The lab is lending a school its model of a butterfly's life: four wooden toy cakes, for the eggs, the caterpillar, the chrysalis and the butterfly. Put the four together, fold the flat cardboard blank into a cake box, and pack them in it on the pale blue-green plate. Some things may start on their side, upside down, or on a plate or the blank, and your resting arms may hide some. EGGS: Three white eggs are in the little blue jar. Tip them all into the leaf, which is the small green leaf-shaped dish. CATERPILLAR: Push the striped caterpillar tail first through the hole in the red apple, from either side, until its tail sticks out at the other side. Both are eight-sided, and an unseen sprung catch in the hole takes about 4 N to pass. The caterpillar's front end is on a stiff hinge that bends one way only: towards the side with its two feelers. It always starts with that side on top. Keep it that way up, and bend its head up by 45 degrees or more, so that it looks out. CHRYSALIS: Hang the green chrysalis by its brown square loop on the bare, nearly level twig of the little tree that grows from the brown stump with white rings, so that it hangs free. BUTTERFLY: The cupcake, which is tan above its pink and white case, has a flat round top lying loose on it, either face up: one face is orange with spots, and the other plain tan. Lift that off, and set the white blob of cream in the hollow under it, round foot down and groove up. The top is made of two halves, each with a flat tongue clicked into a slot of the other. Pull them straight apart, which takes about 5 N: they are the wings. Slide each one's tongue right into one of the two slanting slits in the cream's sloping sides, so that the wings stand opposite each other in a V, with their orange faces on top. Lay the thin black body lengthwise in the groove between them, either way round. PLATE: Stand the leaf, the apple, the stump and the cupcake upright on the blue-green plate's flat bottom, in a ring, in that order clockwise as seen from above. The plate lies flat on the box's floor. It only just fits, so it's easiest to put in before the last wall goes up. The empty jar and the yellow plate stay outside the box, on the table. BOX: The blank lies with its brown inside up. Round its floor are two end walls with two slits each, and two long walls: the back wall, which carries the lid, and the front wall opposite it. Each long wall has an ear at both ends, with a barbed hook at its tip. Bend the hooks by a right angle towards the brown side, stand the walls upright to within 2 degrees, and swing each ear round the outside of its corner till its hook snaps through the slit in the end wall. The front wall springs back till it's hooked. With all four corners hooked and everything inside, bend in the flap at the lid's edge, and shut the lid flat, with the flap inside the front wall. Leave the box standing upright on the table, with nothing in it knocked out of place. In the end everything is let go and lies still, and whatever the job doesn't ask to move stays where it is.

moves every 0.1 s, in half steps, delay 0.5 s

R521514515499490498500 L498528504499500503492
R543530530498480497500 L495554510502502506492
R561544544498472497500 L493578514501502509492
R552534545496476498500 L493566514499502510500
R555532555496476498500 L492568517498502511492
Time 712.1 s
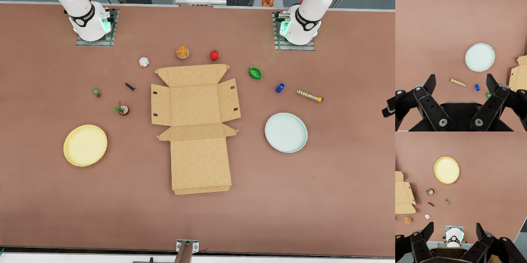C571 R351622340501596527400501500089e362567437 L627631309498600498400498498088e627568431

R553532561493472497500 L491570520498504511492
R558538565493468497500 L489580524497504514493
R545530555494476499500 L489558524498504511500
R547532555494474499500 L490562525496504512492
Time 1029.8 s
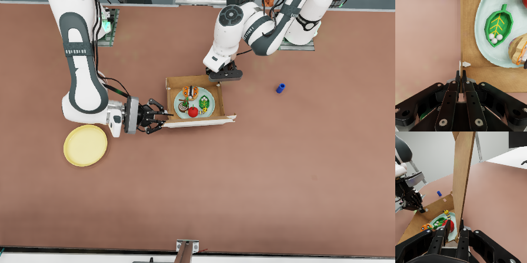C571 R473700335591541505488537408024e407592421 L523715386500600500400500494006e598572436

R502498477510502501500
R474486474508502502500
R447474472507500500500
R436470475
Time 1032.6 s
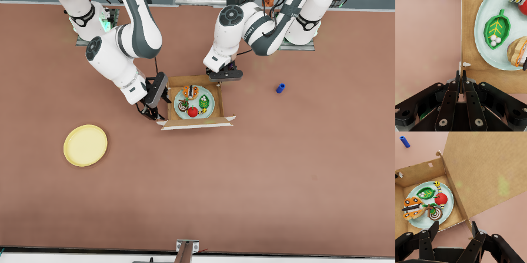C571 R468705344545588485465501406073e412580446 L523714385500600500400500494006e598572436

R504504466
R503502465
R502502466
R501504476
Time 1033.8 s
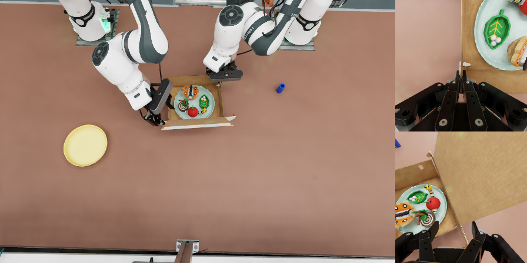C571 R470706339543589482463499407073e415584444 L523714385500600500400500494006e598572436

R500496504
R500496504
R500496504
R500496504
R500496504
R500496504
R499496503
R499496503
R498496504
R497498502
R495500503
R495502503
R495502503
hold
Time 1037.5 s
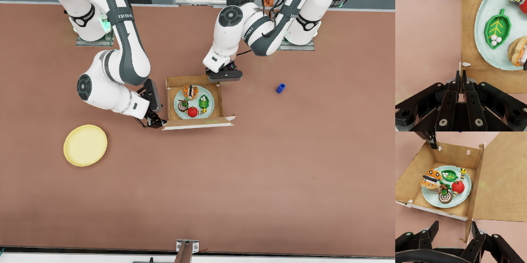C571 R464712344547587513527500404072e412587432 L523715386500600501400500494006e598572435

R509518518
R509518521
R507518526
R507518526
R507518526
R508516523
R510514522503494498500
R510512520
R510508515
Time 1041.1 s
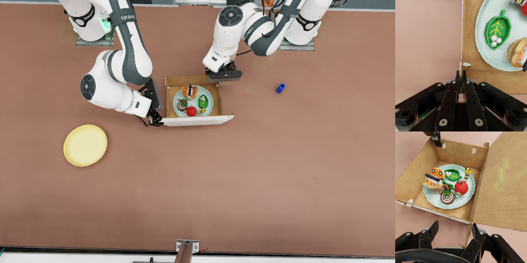C571 R463714347547587515528501404073e412587433 L522715385499600500400499494006e598572435

R506474468495562503500 L504502502
R506476468495560503500 L504502502
R508480469494560502500 L504502502
R513488468494560502500 L504502502
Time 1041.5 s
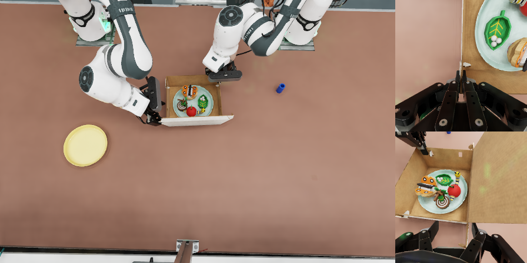C571 R466710346548587505506502400073e411584436 L522715385499600500400499494006e598572435

R508502469496546500500 L504502502
R507514470496532500500 L504502502
R505528471497520499500 L504502502
R504538469497514499500 L504502502
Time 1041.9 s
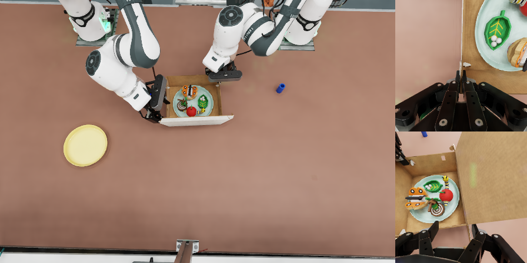C571 R468710346545589491476502403073e413582442 L522715385499600500400499494006e598572435

R502530466496512500500 L504502502
R502522470494510502500 L504502502
R505510475494508502500 L504502502
R510502482493506500500 L504502502
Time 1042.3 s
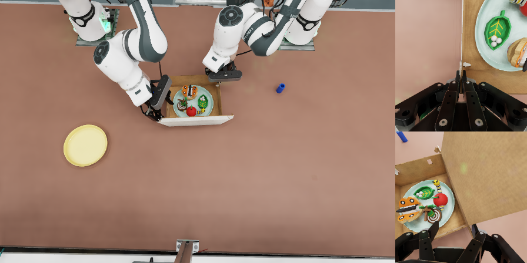C571 R470712346544589485464502407073e415583444 L522715385499600500400499494006e598572435

R511500488493506500500 L504502502
R512500490494504499500 L504502502
R511498488496514500500 L504502502
R512498485498526501500 L503502501
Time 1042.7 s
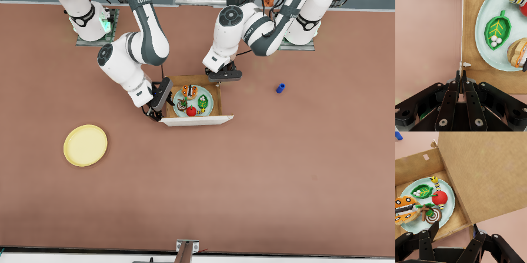C571 R469716347543589484462502408073e416585444 L522715385499600500400499494006e598572435

R511496484498536501500 L503502501
R511496481499540503500 L503502501
R509496477498542504493 L503502501
R508494476498542504493 L504502500
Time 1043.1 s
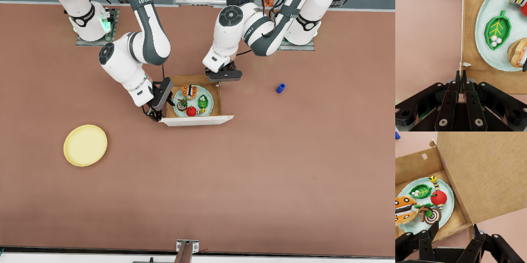C571 R469716347543589483461501408073e417585445 L522715385499600500400499494006e598572435

R505494475499542506490 L504502500
R506496480500542504500 L504502500
R505496478502542506493 L504502500
R504496481502542506500 L504502500
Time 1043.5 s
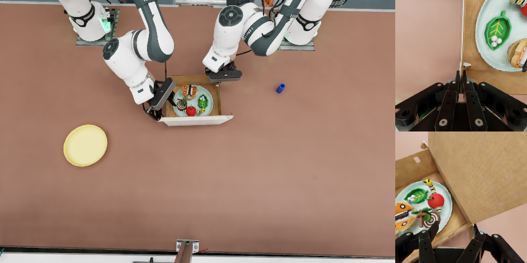C571 R470716347538589476445501417070e419586447 L522715385499600500400499494006e598572435

R503494479500540507492e532526527 L504502500
R503494479500540507500e533528529 L504500500
R502492477499540506492 L504502500
R503492479499542506495 L504502500
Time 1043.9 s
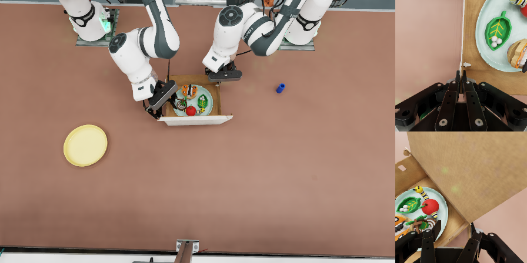C571 R470716346533590472431502427063e421587449 L522715385499600500400499494006e598572435

R504492476498530504492 L504500500
R506492480496520505495 L504500500
R506490477495510503500 L504502500
R510486479497506502500 L504500500
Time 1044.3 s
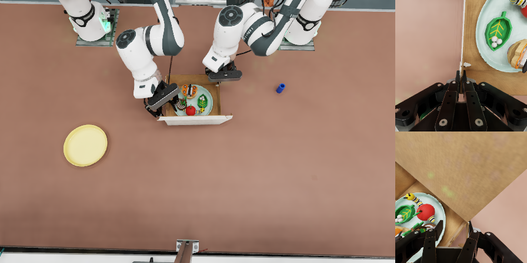C571 R469716345525592469419502441055e424589453 L522715385499600500400499494006e598572435

R512484478496506500500 L504500500
R511482476496506500500 L504500500
R511482476496504500500 L504500500
R511482476 L504500500
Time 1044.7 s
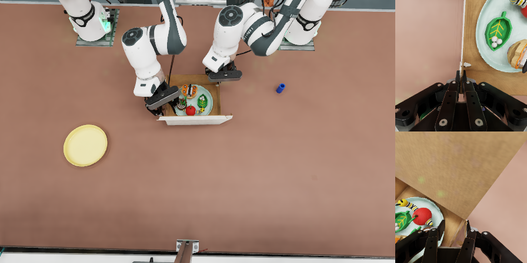C571 R468717345520592467413501451047e426591456 L522715385499600500400499494006e598572435

R510486479
R506490484
R502496492
R498500497
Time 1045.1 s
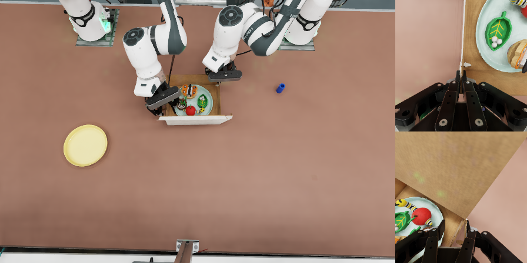C571 R469716345519592467412500452047e427592456 L522715385499600500400499494006e598572435

hold
hold
hold
hold
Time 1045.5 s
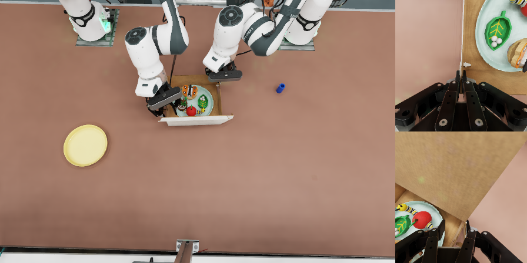C571 R470715343519592465412500452047e427592457 L522715385500600500400500494006e598572435

hold
hold
hold
hold
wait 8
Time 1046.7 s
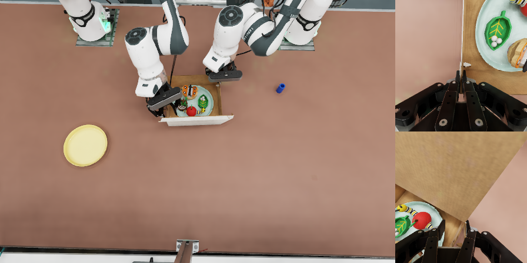C571 R470714342519592465412500452047e428592457 L522715385500600500400500493006e598572435

R498500504503510501500
R495498503503522501500
R492498503504530502500
R492496503503534505500
R491496501503536505491
R493496500502536506491
R494496499502536506487
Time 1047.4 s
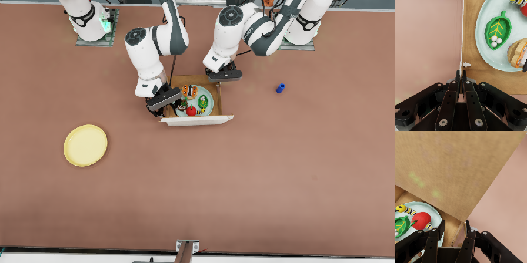C571 R470715343518592465410501456047e428593457 L522715385500600500400500493006e598572435

R497494499502536506495
R501492497500538504492
R502492499500538504500
R505490497498526504493
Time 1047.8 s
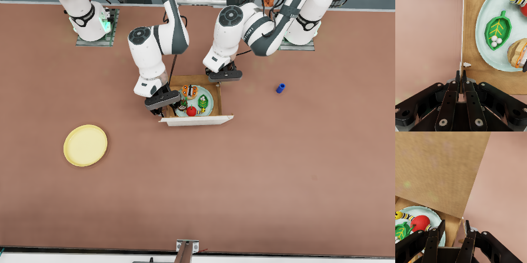C571 R468715343511594466403502474038e430595460 L522715385500600500400500493006e598572435

R507490496496514505500
R508490497496506505500
R508490497498504504500
R508488497
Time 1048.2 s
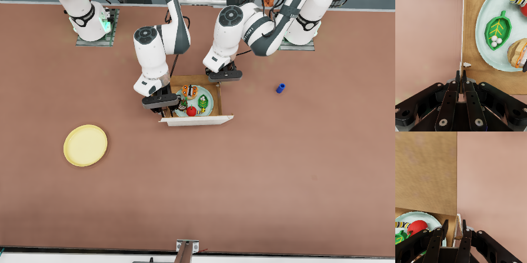C571 R466715344504594467400502492030e433598463 L522715385500600500400500493006e598572435

R508488497
R509488496
R508492497
R503496498
